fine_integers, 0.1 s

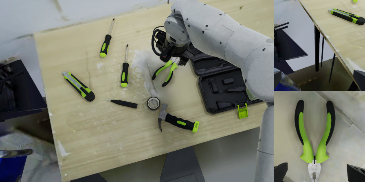R 531 -212 100, 1 1 -100, 77 63 1, 65. L 251 397 151, 74 -33 -58, -39 -92 2, 80. Camera 162 16 962, 30 -8 -95, -25 -97 0
53083,-21215,10046,13427,28385,138,6520,25144,39712,15146,25791,-5083,13159,7960

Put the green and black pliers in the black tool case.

52851,-21392,5301,13596,28353,28,6418,25144,39712,15146,25791,-5083,13159,7960
